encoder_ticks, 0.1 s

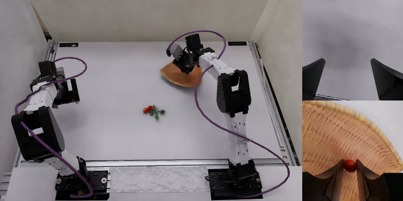R joints 15 136 112 -31 -13 -44, 550 -135 48, 47 37 -80, 83 -50 26, 22. L joints 16 90 62 -37 0 2, 321 407 92, 40 13 -91, 27 -96 -2, 87. Camera -183 24 963, 51 0 -86, 0 -100 -1
2218,3596,3321,1692,1897,1551,22,2234,3076,2756,1627,2051,2069,87

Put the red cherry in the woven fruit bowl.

2216,3602,3310,1696,1897,1549,36,2234,3076,2756,1627,2051,2069,87
